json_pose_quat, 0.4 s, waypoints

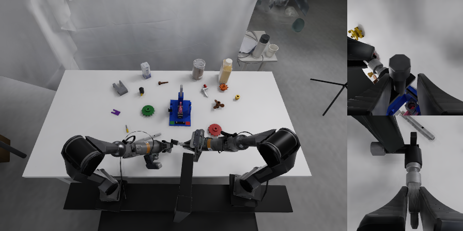R 185 -43 63, 24 74 -63, 96 -28 3, 12. L 181 46 62, 32 -73 -60, 22 68 -70, 26. Camera -173 38 927, 52 -2 -85, -1 -100 2
{"right": {"position": [0.185, -0.043, 0.063], "rotation": [0.244, -0.719, -0.547, -0.353], "gripper": 0.012}, "left": {"position": [0.181, 0.046, 0.062], "rotation": [0.195, 0.038, 0.894, -0.401], "gripper": 0.026}}

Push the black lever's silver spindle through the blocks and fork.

{"right": {"position": [0.185, -0.043, 0.064], "rotation": [0.245, -0.719, -0.546, -0.353], "gripper": 0.000}, "left": {"position": [0.185, 0.040, 0.066], "rotation": [0.197, 0.038, 0.889, -0.411], "gripper": 0.025}}
